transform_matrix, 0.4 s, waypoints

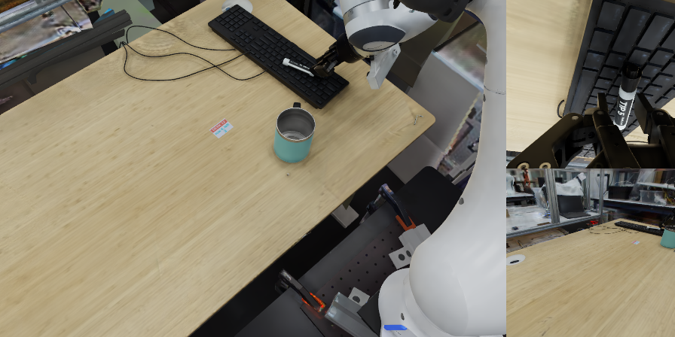R 552 -304 55, 53 18 -83, -33 95 -1, 32. Camera 117 286 842, 35 -29 -89, -64 -77 0
matrix: -0.784 -0.326 0.528 0.552 -0.274 0.945 0.177 -0.304 -0.557 -0.006 -0.831 0.055; gripper: 0.032

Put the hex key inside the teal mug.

matrix: -0.926 -0.065 0.372 0.490 -0.059 0.998 0.026 -0.323 -0.372 0.002 -0.928 0.083
